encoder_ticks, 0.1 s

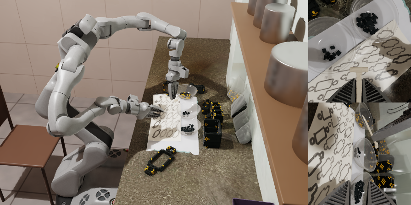R joints -66 -64 -40 -150 -40 -37 16, 407 -15 132, 71 52 -48, 55 3 83, 31. L joints -35 51 88 -91 -122 79 23, 473 146 142, -2 -24 -97, -56 -80 21, 11. Camera 532 -1551 1262, -9 82 -56, 99 10 0
1298,1320,1595,343,1589,1626,2234,31,1647,2626,3055,1014,660,2947,2313,11

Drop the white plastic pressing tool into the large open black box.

1362,1387,1478,384,1398,1631,2265,32,1608,2555,3092,1081,690,2952,2231,8
